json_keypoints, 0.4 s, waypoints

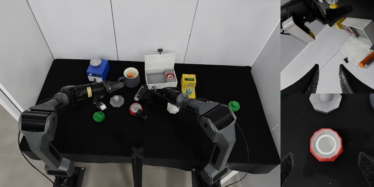R 321 -13 63, 26 52 -81, 90 -44 1, 98. L 349 91 189, 38 -90 -19, 59 40 -70, 30. Camera -243 -19 961, 58 1 -81, 2 -100 0
{"right": {"points": [290.1, -75.5, 160.0, 268.2, 13.0, 62.2, 374.5, -38.4, 63.1]}, "left": {"points": [303.5, 199.4, 212.5, 364.0, 100.8, 171.8, 334.7, 81.0, 206.9]}}

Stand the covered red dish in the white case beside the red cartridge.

{"right": {"points": [290.3, -74.8, 158.0, 266.2, 13.4, 60.1, 373.7, -37.9, 59.9]}, "left": {"points": [303.5, 199.4, 212.4, 364.0, 100.9, 171.5, 334.5, 80.9, 206.9]}}
